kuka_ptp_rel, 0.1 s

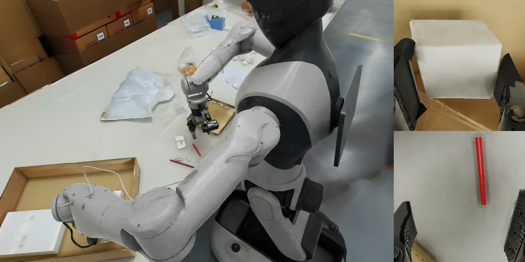R joints 11 -77 -20 -95 -31 -57 35, 276 49 99, -28 20 -94, 57 82 0, 69. L joints -21 -5 41 -79 19 -42 -51, 309 588 62, 0 0 -100, -64 -77 0, 53. Camera -95 609 874, 38 -55 -74, -82 -57 0

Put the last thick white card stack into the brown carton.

R: PTP_REL {A1 1.18, A2 -1.81, A3 -1.51, A4 0.88, A5 -1.34, A6 0.19, A7 -3.24}
R: GRIP(69.6)
L: PTP_REL {A1 3.78, A2 -0.39, A3 -3.12, A4 0.81, A5 0.51, A6 -0.02, A7 0.95}
L: GRIP(11.6)
